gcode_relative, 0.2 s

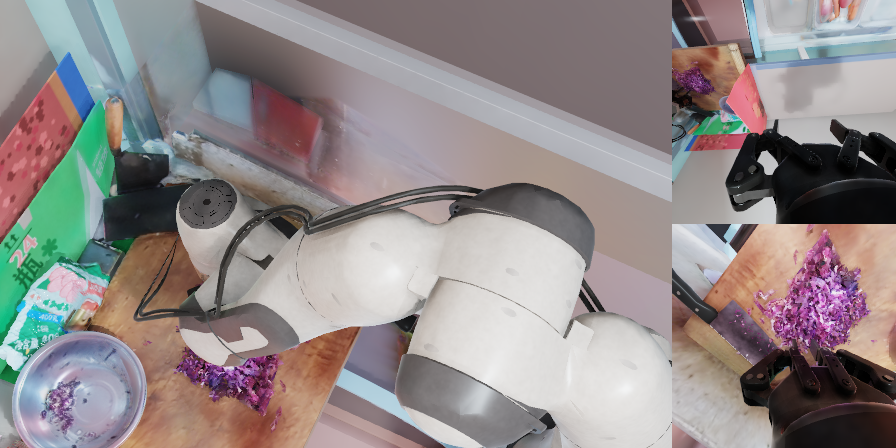R 524 -272 42, -1 0 -100, 66 75 0, 28. L 350 306 399, 50 2 -87, 2 100 3, 88. Camera 204 31 1250, 19 -37 -91, -89 -46 0

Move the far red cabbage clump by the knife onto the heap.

T1 G91 G1 X-1.4 Y0.4 Z-5.0 A-0.2 B-0.2 C-0.8 S27.0
